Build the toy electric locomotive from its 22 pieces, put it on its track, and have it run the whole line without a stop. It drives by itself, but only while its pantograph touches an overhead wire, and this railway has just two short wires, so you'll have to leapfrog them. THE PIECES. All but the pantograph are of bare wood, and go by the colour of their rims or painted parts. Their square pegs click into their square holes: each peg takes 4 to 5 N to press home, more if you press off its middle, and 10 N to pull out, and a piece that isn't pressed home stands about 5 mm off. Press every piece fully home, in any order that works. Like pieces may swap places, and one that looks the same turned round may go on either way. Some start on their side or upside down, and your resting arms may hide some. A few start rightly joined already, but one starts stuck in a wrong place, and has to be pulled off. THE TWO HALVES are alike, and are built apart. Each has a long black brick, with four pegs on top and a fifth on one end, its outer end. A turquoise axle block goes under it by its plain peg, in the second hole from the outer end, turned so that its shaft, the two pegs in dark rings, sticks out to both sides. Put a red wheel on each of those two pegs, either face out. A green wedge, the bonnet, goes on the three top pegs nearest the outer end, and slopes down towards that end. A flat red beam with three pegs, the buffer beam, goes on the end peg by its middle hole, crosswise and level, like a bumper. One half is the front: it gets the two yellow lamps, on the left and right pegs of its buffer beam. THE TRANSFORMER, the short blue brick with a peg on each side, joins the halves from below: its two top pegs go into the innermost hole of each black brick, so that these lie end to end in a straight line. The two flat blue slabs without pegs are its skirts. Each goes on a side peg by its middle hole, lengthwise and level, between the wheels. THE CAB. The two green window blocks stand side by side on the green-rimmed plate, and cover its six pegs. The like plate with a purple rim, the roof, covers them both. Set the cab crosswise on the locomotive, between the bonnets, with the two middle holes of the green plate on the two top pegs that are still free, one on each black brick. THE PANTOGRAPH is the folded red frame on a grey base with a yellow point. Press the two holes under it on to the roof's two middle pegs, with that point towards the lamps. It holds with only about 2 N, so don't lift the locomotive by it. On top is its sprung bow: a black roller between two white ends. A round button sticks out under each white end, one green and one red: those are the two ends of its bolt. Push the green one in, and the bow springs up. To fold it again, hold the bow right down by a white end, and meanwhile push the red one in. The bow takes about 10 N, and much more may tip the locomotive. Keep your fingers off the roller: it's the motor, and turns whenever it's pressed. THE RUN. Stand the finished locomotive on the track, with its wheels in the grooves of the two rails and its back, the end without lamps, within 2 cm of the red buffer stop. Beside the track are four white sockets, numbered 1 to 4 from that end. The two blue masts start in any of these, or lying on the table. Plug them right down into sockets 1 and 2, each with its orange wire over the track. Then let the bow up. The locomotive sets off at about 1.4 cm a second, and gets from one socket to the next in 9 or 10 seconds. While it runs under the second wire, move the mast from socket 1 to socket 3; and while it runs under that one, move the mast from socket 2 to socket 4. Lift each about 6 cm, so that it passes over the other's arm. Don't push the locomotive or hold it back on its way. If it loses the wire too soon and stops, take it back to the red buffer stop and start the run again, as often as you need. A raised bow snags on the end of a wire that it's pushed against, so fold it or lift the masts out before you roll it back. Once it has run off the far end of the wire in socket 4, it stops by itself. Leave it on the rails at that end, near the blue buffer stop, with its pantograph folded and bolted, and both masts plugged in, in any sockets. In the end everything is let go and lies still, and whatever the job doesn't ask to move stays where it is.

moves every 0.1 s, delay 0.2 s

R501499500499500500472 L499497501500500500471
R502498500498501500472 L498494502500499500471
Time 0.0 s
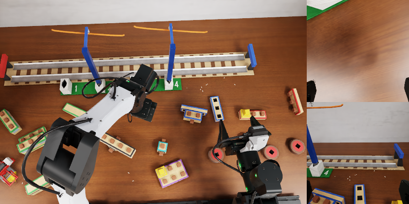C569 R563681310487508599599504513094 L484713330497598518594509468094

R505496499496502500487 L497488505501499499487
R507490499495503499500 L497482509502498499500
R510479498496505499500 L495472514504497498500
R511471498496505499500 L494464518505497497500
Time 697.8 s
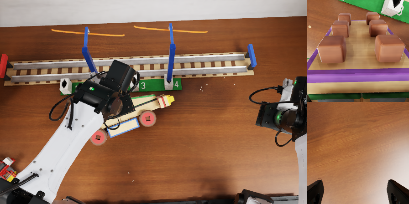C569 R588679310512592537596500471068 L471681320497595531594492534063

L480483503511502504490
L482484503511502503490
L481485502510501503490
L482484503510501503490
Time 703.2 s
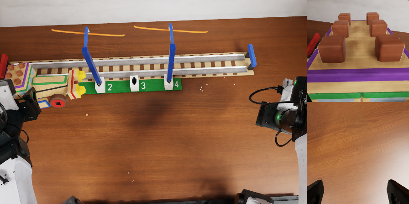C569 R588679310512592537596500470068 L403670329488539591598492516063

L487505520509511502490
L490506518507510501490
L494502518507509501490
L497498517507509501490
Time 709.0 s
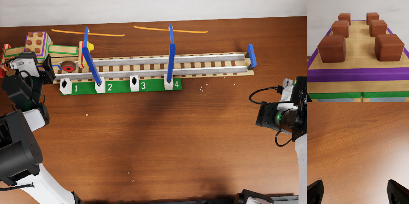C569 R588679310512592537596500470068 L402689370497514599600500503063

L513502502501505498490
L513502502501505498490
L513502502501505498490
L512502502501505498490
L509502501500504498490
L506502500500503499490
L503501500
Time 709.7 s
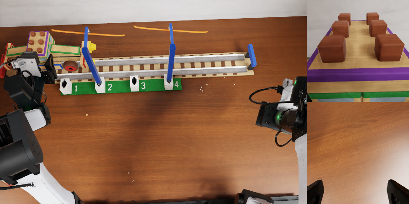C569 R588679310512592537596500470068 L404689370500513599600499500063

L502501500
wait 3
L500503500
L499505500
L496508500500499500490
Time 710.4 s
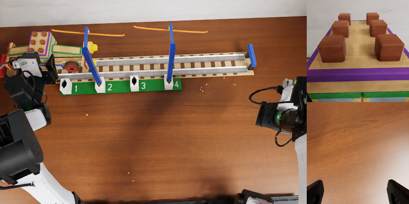C569 R588679310512592537596500470068 L405689370501513599600498499063

L494510499
L495508499
L494507499499498500490
L493507498499497500490
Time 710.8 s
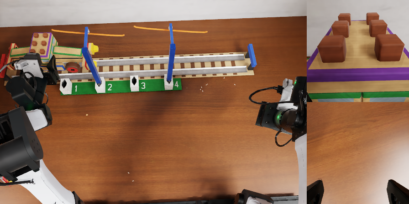C569 R588679310512592537596500470068 L405691371502513599600498498063

L491507498500497501490
L491506498500497501490
L490508497499496500490
L489507497499496501490
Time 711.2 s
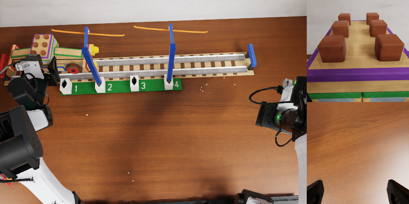C569 R588679310512592537596500470068 L405693371502513599600498498063

L488506497499495501490
L488505497500496501490
L489503497500496501490
L490502497500497501490
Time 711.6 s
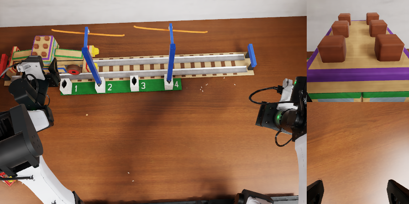C569 R588679310512592537596500470068 L405695371501514599600498499063

L491501497500497501490
L491501498500497501490
L491501497500497501490
L491501497499497501490
L491501498499497501490
L491501498500497501490
L491500498500497501490
L491501498500497501490
L491500498500497501490
L491500498499497501490
L489501498500496501490
L488501498500496501490
L487501499501496501490
L486501499501496501490
L487500499501496501490
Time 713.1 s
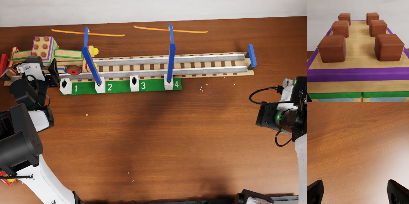C569 R588679310512592537596500470068 L404696371500513599600498500063

L488498499501496501490
L489496499501496501490
L489496499501496501490
L490497499501497501490
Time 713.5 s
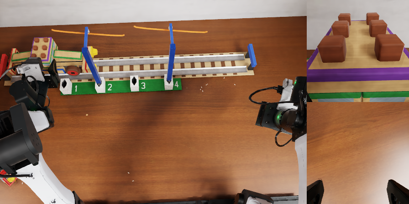C569 R588679310512592537596500470068 L404697370499513599600498501063

L490497499501497501490
L490497499501497501490
L490497499500497501490
L490497499500497501490
L490497499501497501490
L490497499501497501490
L490497499500497501490
L490497499500497501490
L490497499501497501490
L490496499501497501490
L490497499501497501490
L490497499501497501490
L490497499500497501490
L490497499500497501490
L490497499500497501490
L490497499501497501490
L490496499501497501490
L490497500501497501490
L488498498500496501490
L485500497499495502490
L485499497499495502490
L484501496499495502490
L483501495499495502490
L485501496499495503490
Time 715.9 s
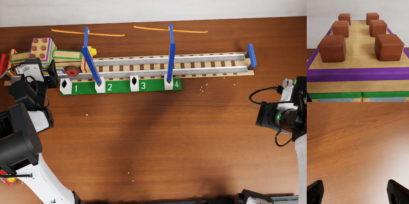C569 R588679310512592537596500470068 L402697370498514599600498502063

L487501496499496503490
L490501497499497502490
L491500497499497502490
L491500497499497502490
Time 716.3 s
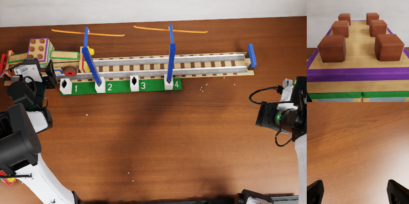C569 R588679310512592537596500470068 L401698370496514599600499504063

L491500498499497502490
L491500498500497502490
L491499498500497502490
L491500498500497502490
L491499498500497502490
L491499498500497502490
L491499498500497502490
L491499498500497502490
L491499498500497502490
L492499498500498502490
L494499498
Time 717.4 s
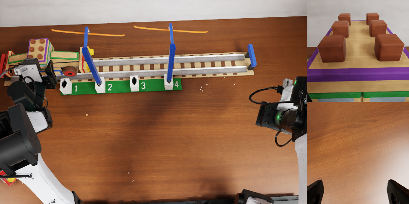C569 R588679310512592537596500470068 L400698369495515599600499505063

L496499499
L496499499
L496499499
L496499499
L496499499
L496499499
L496499499
L497499499
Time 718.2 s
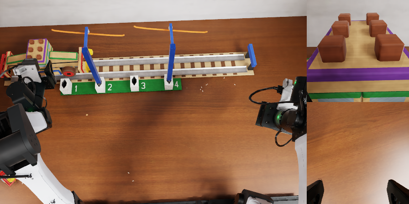C569 R588679310512592537596500470068 L400698369495515599600499505063

L497499500
L497499500
L497499500
L497499500
L497499500
L497499500
L497499500
L497499500
L497499500
L498501500
L498502500
L498504500499499500490
L498505500
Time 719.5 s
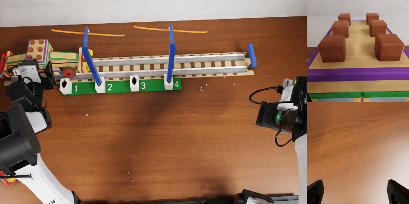C569 R588679310512592537596500470068 L400698369495515599600500505063

L499506500
L499508500498498499490
L499508500498498498490
L499508500498498497490
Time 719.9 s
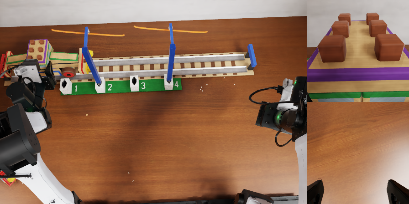C569 R588679310512592537596500470068 L400699369495515599600501504063

L499511499498498497490
L499513498497498497490
L499515498496498496490
L500516497496498496490
L500515497496498496490
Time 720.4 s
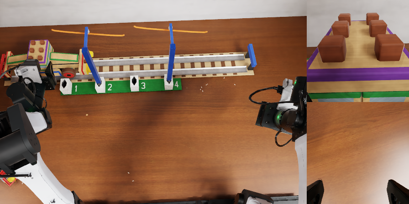C569 R588679310512592537596500470068 L400699369496515599600502504063

L500515497496498496490
L500514497496498496490
L500514497496498496490
L499514497497498496490
L500514497496498495490
L500514497496498495490
L500514497496498496490
L500514497496498496490
L500514497497498496490
L500514498496498495490
L500514497496498495490
L500514497497498496490
L500513498497498495490
L501513498497498494490
L502512499497499494490
L502511499497499493490
L502511499498499493490
L502511499498499493490
L502511499497499494490
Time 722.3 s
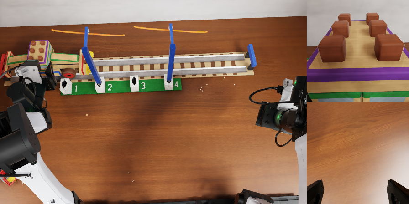C569 R588679310512592537596500470068 L400700369496516599600502504063

L502511499497499494490
L502510499498499495490
L502510499498499495490
L502511499497499495490
L502511499497499494490
L502511499498499495490
L502510499498499495490
L502511499497499495490
L502511499497499495490
L502510499498499495490
L502510499498499495490
L502511499497499495490
L502511499497499495490
L502511499498499495490
L502511499498499495490
L502511499497499494490
L503511499497499495490
L502510499497499495490
L502510499497499495490
L502510499497499495490
L502510499497499495490
L502510499497499495490
L502510499498499495490
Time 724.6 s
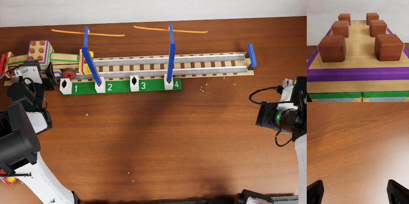C569 R588679310512592537596500470068 L400700369495516599600501504063

L503509499498500496490
L502509499498500496490
L502509499498500496490
L503509499498500496490
L503509499498500496490
L503509499498500496490
L503509499498500496490
L502509499498500496490
L502509499498500496490
L502509499498500496490
L501506500499499497490
L500504500499499498490
L498501501500499500490
L497497502501498501490
L497497502501498501516
L497498501500498501516
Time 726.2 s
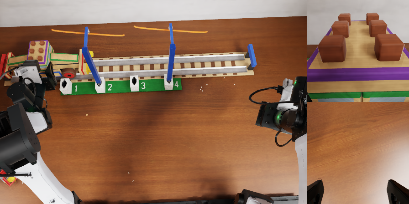C569 R588679310512592537596500470068 L400700369495516599600500505063

L497498501500499501514
L502498502
L502498503
L503498502
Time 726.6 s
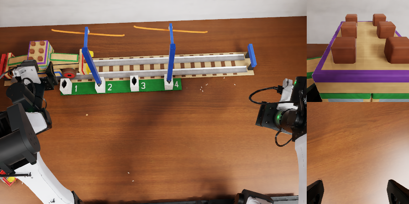C569 R588679310512592537596500470068 L398700369493516599600499507078

L503498502500502502500
L503498501500504502500
L503497499501506502500
L504497497501508502500
L505497494501511501500
L506497492501513501500
L507496489502515501500
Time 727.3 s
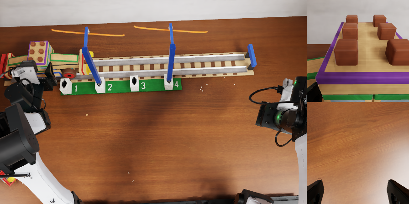C569 R588679310512592537596500470068 L398699368496515599600498505078

L507496487502516501500
L508496484502516501500
L508497483502516501500
L509497481502516501500
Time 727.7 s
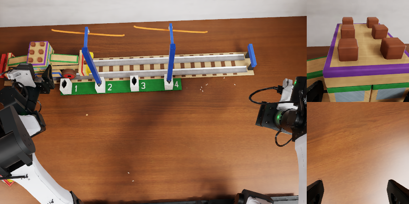C569 R588679310512592537596500470068 L398698365507513599600496493079

L510497480501516501500
L511498480501514501500
L516498482501514501500
L521498487500510502500
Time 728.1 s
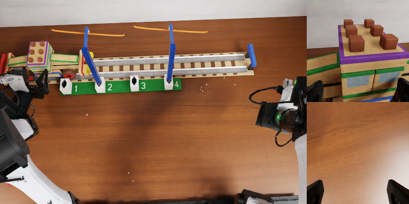C569 R588679310512592537596500470068 L396697361516510598599494484079

L521499490500506503500
L518498492499501504500
L516499494499498504500
L514500493498493505500
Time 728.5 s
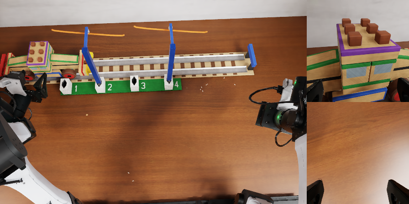C569 R588679310512592537596500470068 L396697358519510598598493481079

L514501493497489505500
L512501491497487505500
L508500490497485506500
L497502489494486508466
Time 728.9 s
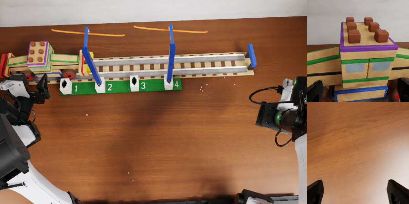C569 R588679310512592537596500470068 L397696356508512599600495493079

L488503490491488509466
L477502490487492511485
L471499489485496514500
L471491493489499515500
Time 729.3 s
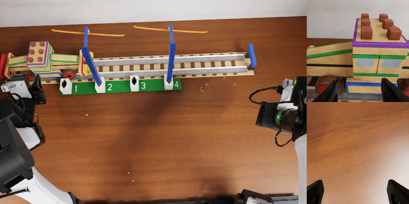C569 R588679310512592537596500470068 L394698353491520598600497509045

L471483492491501517500
L473485489488503516500
L476487488488504515500
L475487486489505515500
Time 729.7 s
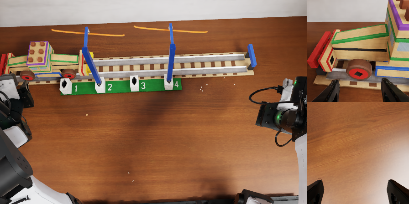C569 R588679310512592537596500470068 L382699349482536592598506517045

L476490483487506514500
L478493483487507513500
L478492481488508513500
L479493478487509512500
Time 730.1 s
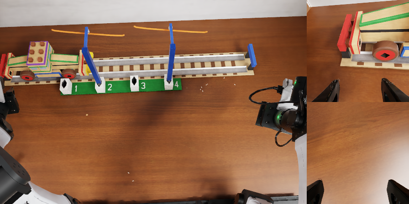C569 R588679310512592537596500470068 L371700342477550584597514518045

L480494477487510511500
L481493475487511511500
L482493474487512510500
L483496471487513508500
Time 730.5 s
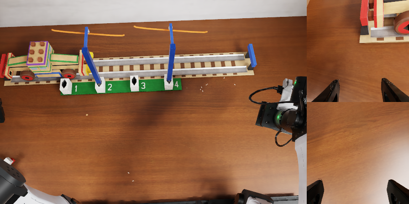C569 R588679310512592537596500470068 L362701332476563574597521514045

L486496469487514507500
L489498468488515505500
L492501468487515503500
L496501481492514503500
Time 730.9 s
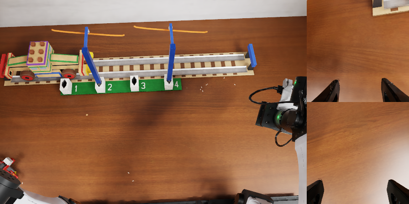C569 R588679310512592537596500470068 L354700319477574564597524507045

L499502480493515502500
L504504474491515498500
L502503466490516497500
L501501479495514499500
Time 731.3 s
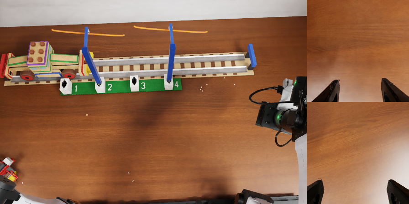C569 R588679310512592537596500470068 L351698308481581556597524498045

L503499480496515499500
L510499476495516495500
L510497469495517494500
L505498480498515498500
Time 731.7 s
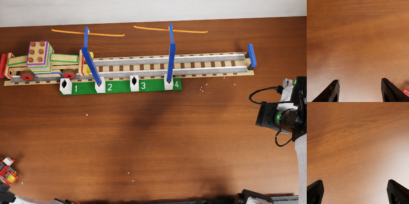C569 R588679310512592537596500470068 L350697297488587548598519490045

L509501481500516497500
L516504477499517493500
L518505469499517491500
L511504481502515495500
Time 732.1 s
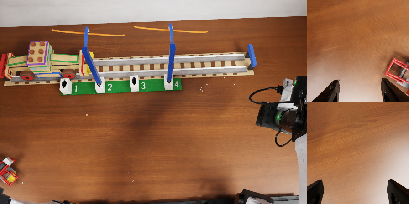C569 R588679310512592537596500470068 L351695285497590543598512482045

L513508483504516495500
L518512481504516493500
L519514480505515492500
L518513483506515493500
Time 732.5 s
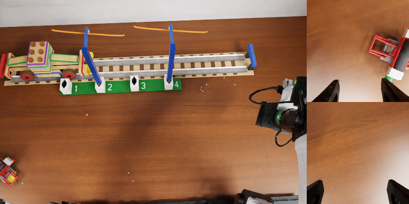C569 R588679310512592537596500470068 L354696274507592539596504474045

L519511488507515493500
L518510492507514494500
L514508498507511496500
L514510503507510496500
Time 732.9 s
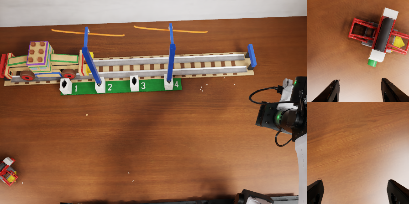C569 R588679310512592537596500470068 L358699265517591539594497466045

L516513506507510495500
L518515507507509494500
L519516507507508494500
L517515509507507495500
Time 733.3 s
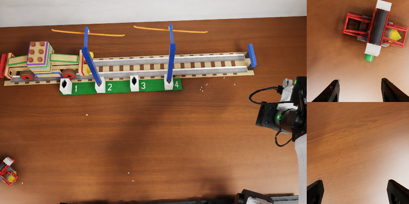C569 R588679310512592537596500470068 L359700263519590539592498461045

L516515511507507495500
L516515512507507495500
L516514512506507495500
L515511512506506495500
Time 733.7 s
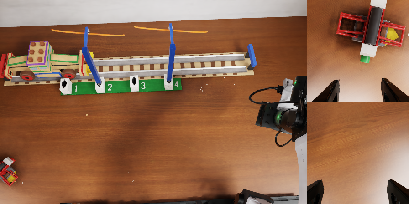C569 R588679310512592537596500470068 L360702263520590539591498458045

L515509512506506495500
L515509512506505495500
L515508512506505495500
L515507512506505495500
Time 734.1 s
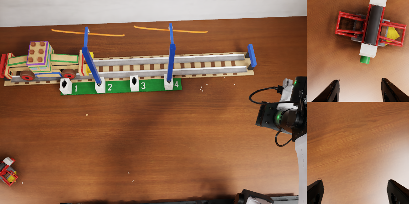C569 R588679310512592537596500470068 L361704263520590539590498457045

L514507512506505495500
L514507512506505495500
L514507512506505495500
L514507512506505495500
L514507512506505495500
L511505511506504496500
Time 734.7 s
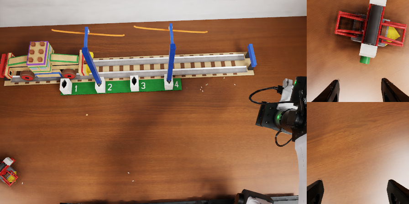C569 R588679310512592537596500470068 L361704263520590539590498457045

L508503509505503497500
L505500506503502498500
L504500504
L504500504
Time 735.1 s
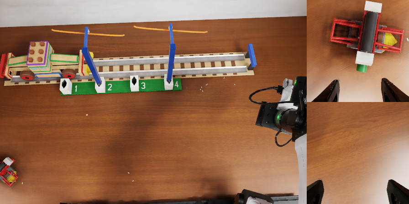C569 R588679310512592537596500470068 L363706264524588542589498455045

L504500503
L504500503
L504500503
L504500503
L504500503
L503500503
L502501502
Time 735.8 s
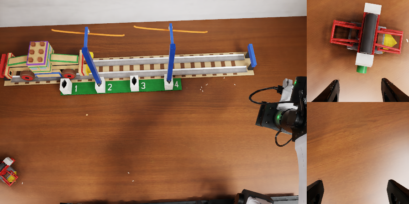C569 R588679310512592537596500470068 L363705265524587542589498454045

hold
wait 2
L502503501500501500500
L503505502500502500500
L504510504500504501500
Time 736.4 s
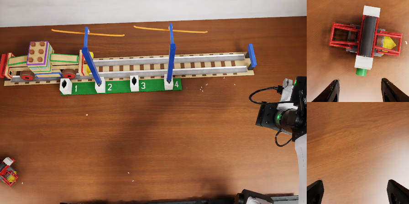C569 R588679310512592537596500470068 L364706265525587543589497454045

L504514505501505502500
L504515506501505502500
L503513506500503502500
L502510506
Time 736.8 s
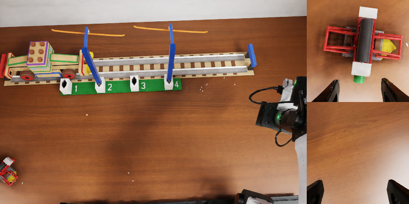C569 R588679310512592537596500470068 L365709267527587542587497450045

L502508505
L500505503500500501500
L499505502
L499506503
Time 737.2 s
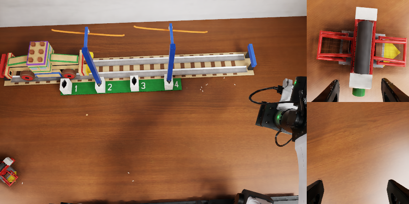C569 R588679310512592537596500470068 L367713269527587542585498448045

L501507504
L500506504
L499503502
L498501501
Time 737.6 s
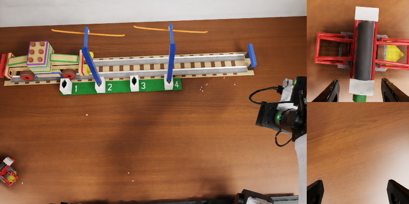C569 R588679310512592537596500470068 L367715270527587542585499447045

L498500500
hold
hold
L498500500
L498500500
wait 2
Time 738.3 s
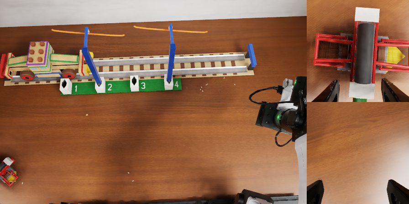C569 R588679310512592537596500470068 L368715270527587542585499447045

hold
L499500500500500500460
L499500500500501500460
L499500500500501501476
